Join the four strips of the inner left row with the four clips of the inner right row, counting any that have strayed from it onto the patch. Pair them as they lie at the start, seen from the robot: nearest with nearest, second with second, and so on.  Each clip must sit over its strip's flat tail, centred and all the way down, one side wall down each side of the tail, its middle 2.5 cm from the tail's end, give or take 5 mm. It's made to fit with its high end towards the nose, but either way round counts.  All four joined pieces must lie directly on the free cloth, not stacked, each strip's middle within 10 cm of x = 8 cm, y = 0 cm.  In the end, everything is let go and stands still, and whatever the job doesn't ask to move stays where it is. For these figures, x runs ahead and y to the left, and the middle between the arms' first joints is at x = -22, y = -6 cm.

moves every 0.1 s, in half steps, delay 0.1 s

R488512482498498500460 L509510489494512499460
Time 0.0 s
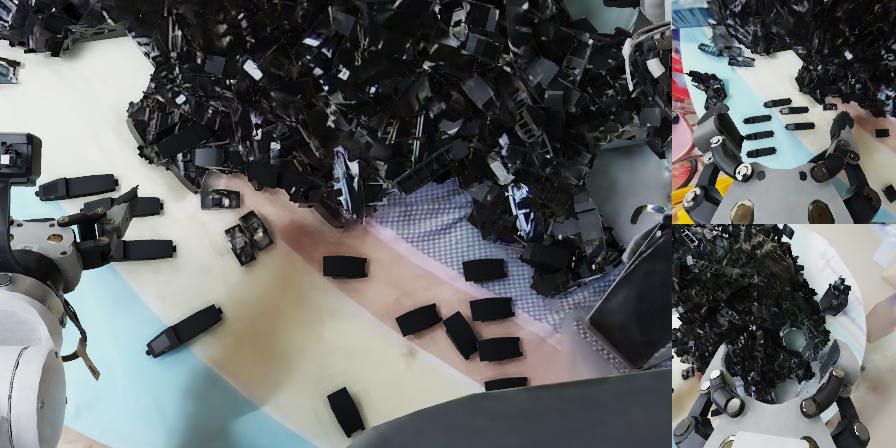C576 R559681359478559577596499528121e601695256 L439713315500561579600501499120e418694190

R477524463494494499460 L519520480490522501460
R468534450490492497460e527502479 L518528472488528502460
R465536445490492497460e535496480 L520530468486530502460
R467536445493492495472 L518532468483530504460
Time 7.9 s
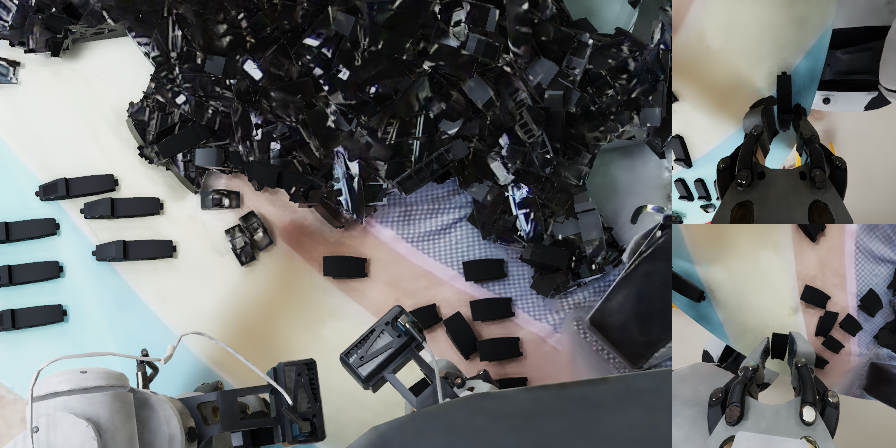C576 R520740271473591530574500567024e616691249 L482743262541591506515500401019e401679200

L502516498
L502514496498502500490
L502510496
L502510498
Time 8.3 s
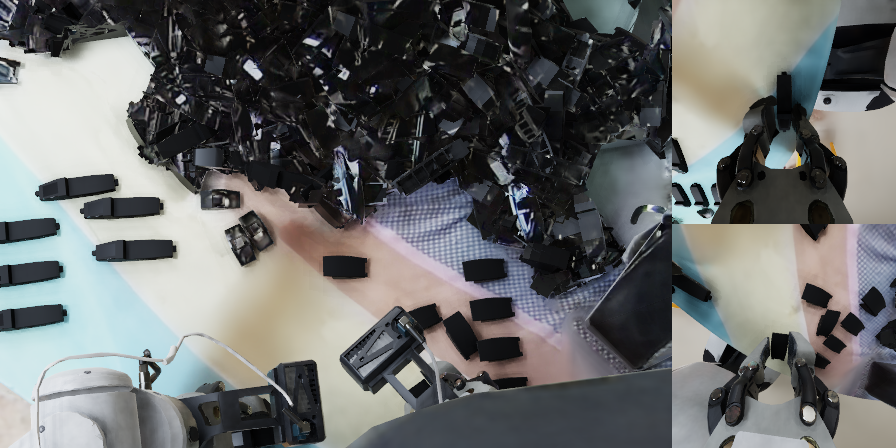C576 R520740270473591530574500567024e616692248 L482746262541591506515499401019e402679200

L502512500e497496506
Re498508488 L502508498e497496508
Re500508488 L498504502
L498500502
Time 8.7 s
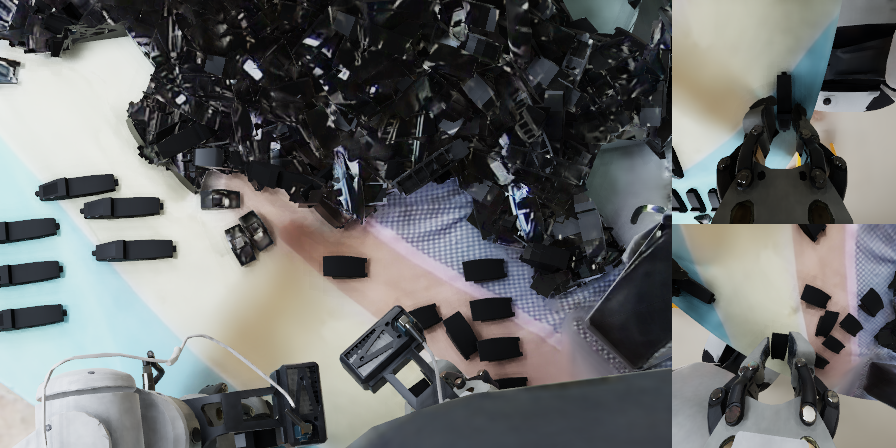C576 R520740271473591530574500567024e616692247 L482747261542591505514499401019e402679200

hold
hold
hold
hold
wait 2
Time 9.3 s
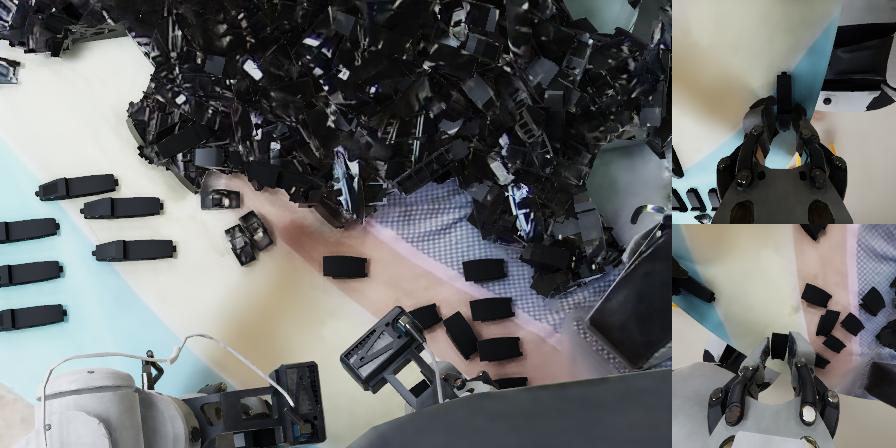C576 R520740270473591530574500567024e616693247 L482747261542591505514499401019e402679200

L500500500502502500514
L500500500500502500514
L500498498500500500512
L500498500
L500488500
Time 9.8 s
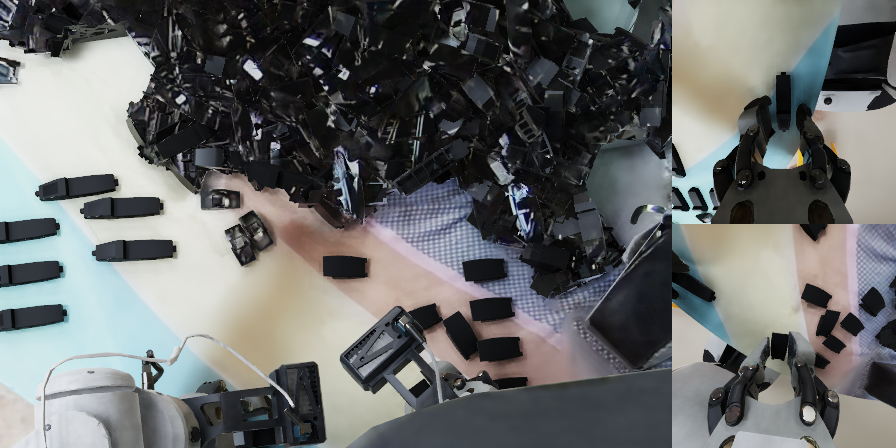C576 R520740270473591530574500567024e616693247 L482747262541591506514500401031e401679201

L500478498
L494464515
Re498508488 L486458530500502500500
Re498508488 L476464549
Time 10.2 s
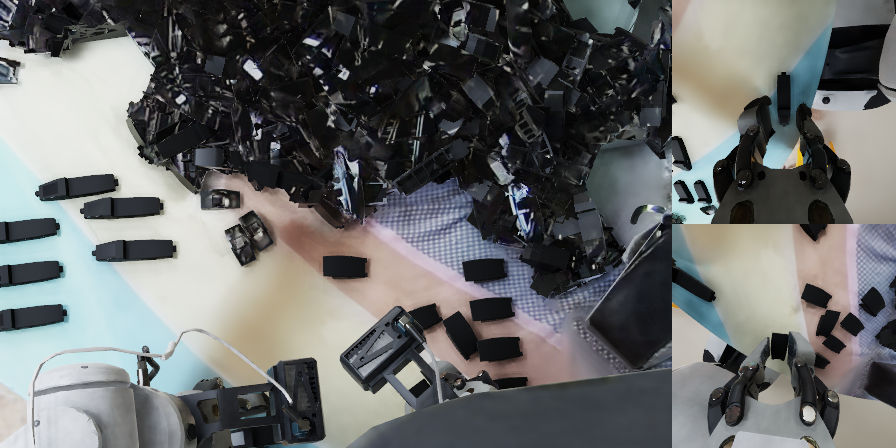C576 R520740270473591530574500567024e616693247 L482743262542591505514499401031e401678201

L470476561502502500500
R491494495501486496490 L467486566e494484544
R479488493503472492490 L469488567502502500500e496484546
R470486494505466493490 L465492566
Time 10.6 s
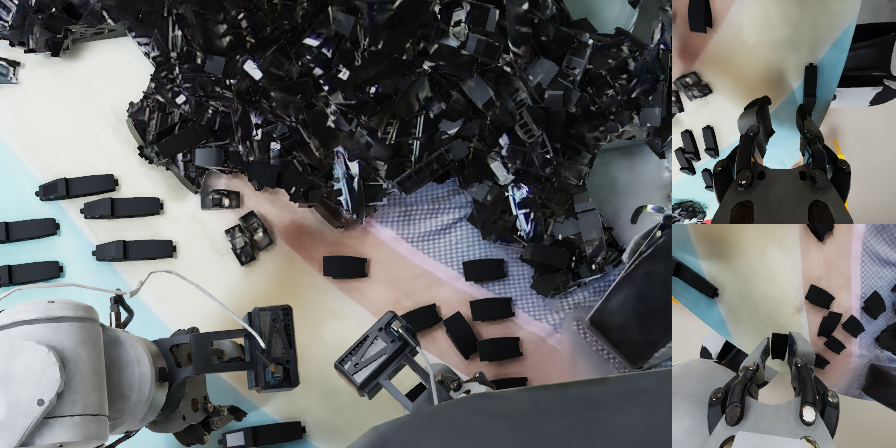C576 R519739269472592528569499572024e614693247 L476737274542591504512499401031e400676209

R469488494505464493490 L467494566502502502500
R469490492505462491490 L470498565
R467490492507462491490e469480555 L472498565500502500500
R465494491507464493490e468474558 L470500565e502482549
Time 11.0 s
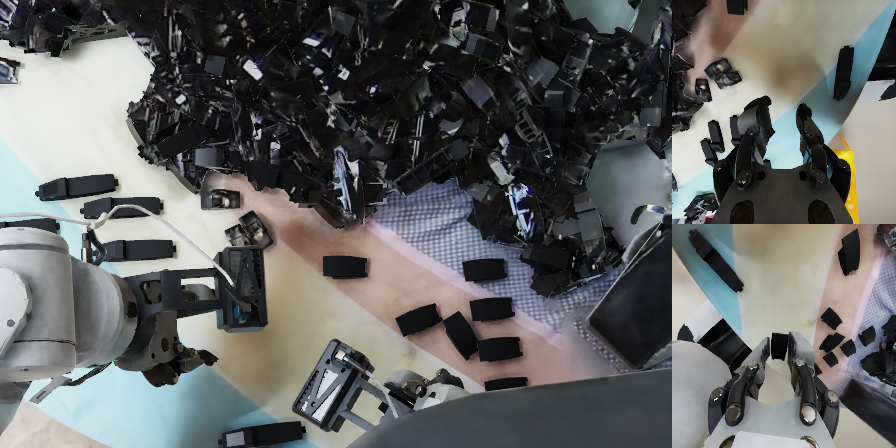C576 R512737267471593523547493588024e609693254 L470736286541591504510500401031e401675217

R464494497509462493490 L470500565500502500500e502476549
R464498495509462493490 L466502564
R465502493509462495490 L470504565500502500500
R465506491509462495490e468470546 L472506565
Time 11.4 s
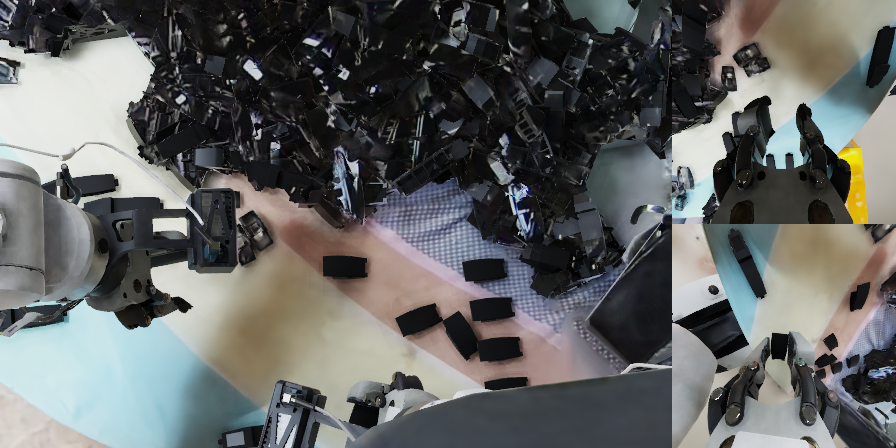C576 R505736265470593520521486597024e602689263 L464737299542591503509499400031e402671226

R467508494509464495490e467462550 L464506564500502502500
R479504503508478497490 L471504539e494438546
R482506500506482499490 L472504533
R480508495506478499490e481478524 L477506535502502502500
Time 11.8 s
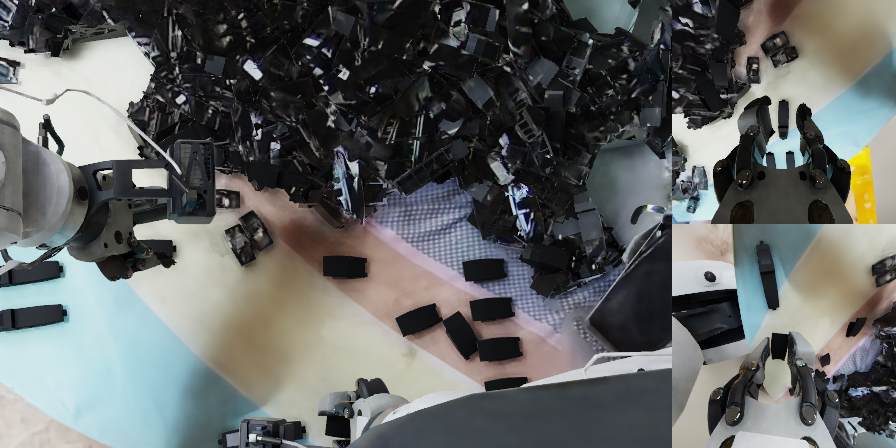C576 R500738263468593518500481598024e597684270 L459738309543590502508499400031e401660237

R480508495506478499490e478472529 L479506536
R486504502506484499490 L485504524
R488504500504488499490 L488504519e510468530
R488504498504488499490 L490504519e513470528
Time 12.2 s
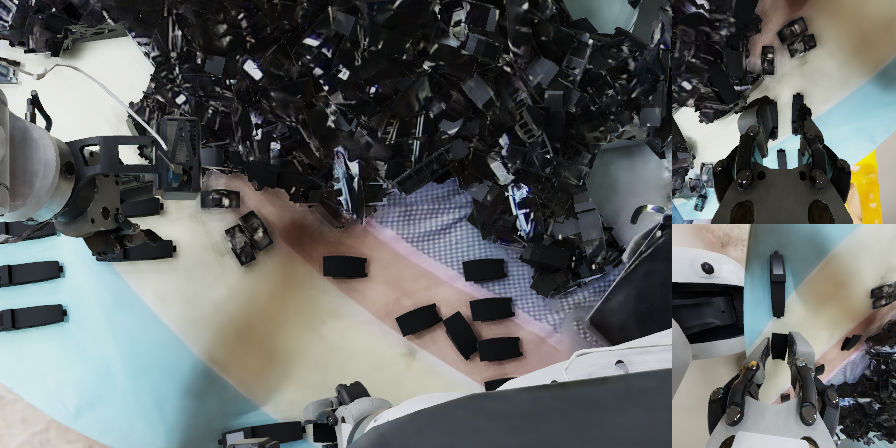C576 R497739262467593517487478597024e594680274 L456739314543590503507500400031e403654242

R488504497502490500490e486478518 L486504518499502504500
R490502499502492500490e487474521 L490504515
R492502503504490499490 L495502511
R490502499504490501490 L495502511
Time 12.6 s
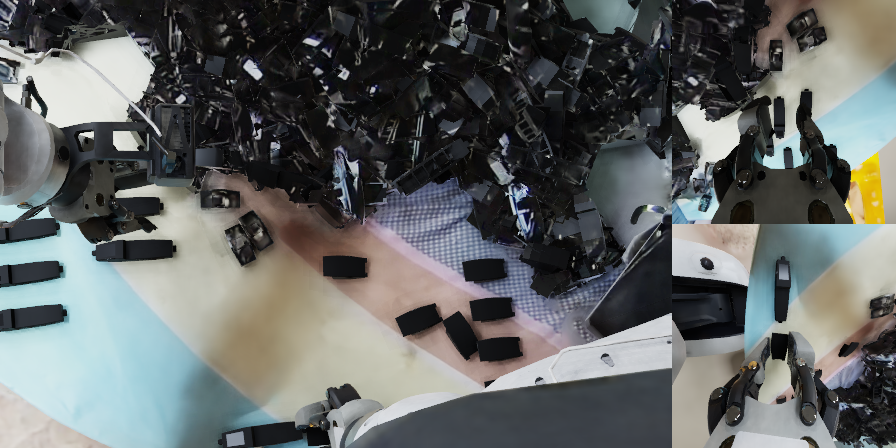C576 R495740262467593516480477595024e592676277 L454739318542591502506500400031e405651246

R490502497502492500490 L494504513
R492502499e491484511 L495502509e510480517
R494500499e493484511 L496500503e507482511
R496498503
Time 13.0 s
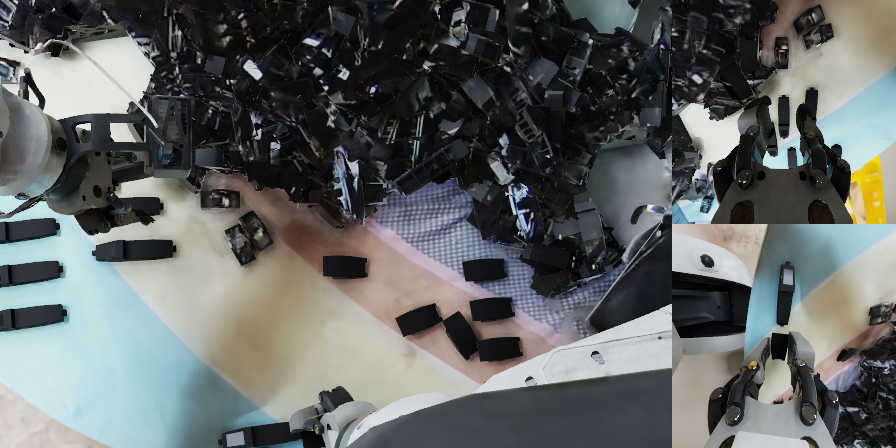C576 R494741261467593515476476594024e590675279 L454740319542591502506499400031e407648249

R496498499
R496498499
R496498499
R496498499
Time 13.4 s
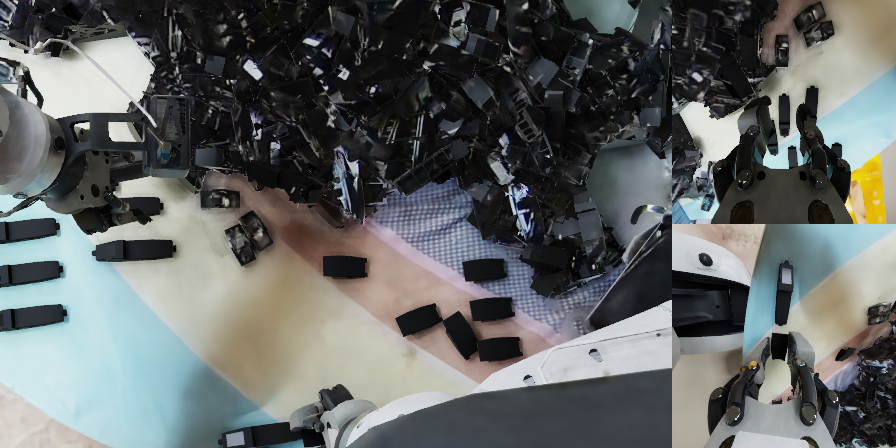C576 R494741261467593516476476594024e590674279 L453740319541591502506499400031e407647249

hold
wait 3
R480506497502502500490
R460512497502504502490
R455514492500504502490
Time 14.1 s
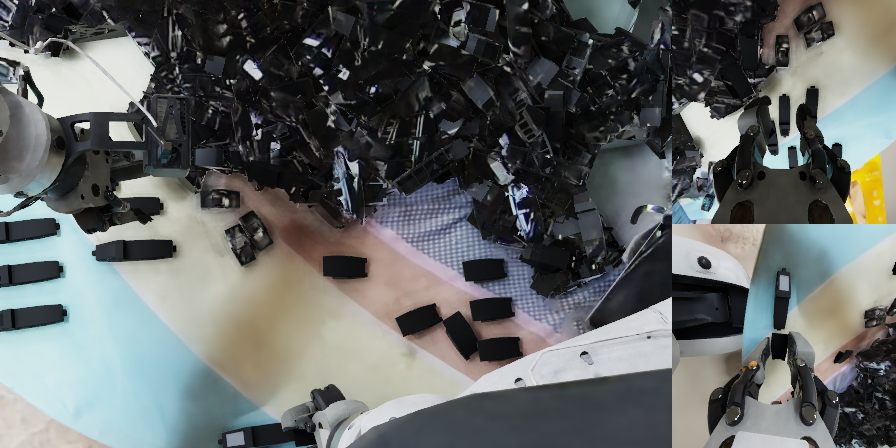C576 R491741261466593517477475594023e587675279 L453740319541591502506500400031e407647249

R462512495500504500490
R468508496e459494507
R484506498e474484511
R492510501
